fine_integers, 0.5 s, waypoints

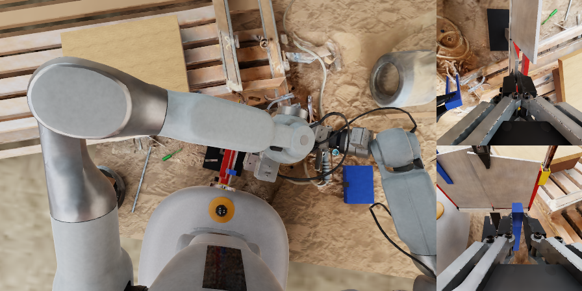R 388 -142 435, 9 81 -57, 99 -11 0, 14. L 349 -37 448, 8 16 -98, 10 98 17, 4. Camera 258 37 1233, 8 1 -100, 13 -99 0
38837,-14241,43453,-17459,-15684,-9118,1395,34913,-3739,44791,1608,30565,2517,394

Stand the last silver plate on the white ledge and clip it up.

38773,-14277,43495,-17469,-15691,-9118,0,36363,-2532,44591,1558,31396,1863,0
